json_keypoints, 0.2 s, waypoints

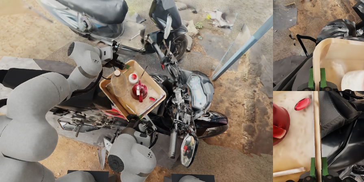R 344 -15 1009, 67 -24 -70, -66 -62 -42, 11. L 644 72 1033, 20 -66 -73, -70 -62 37, 10. Camera 111 -21 1910, 40 3 -92, 3 -100 -2
{"right": {"points": [263.2, 13.3, 1092.8, 353.8, -5.8, 1015.0, 333.6, -24.7, 1002.1]}, "left": {"points": [620.7, 151.1, 1120.4, 634.1, 63.1, 1038.6, 654.7, 81.3, 1027.7]}}

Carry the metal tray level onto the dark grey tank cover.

{"right": {"points": [262.3, 16.4, 1106.6, 368.6, 5.9, 1043.0, 325.9, -31.4, 1011.1]}, "left": {"points": [622.9, 152.3, 1111.3, 625.6, 51.8, 1038.0, 671.3, 92.1, 1013.8]}}
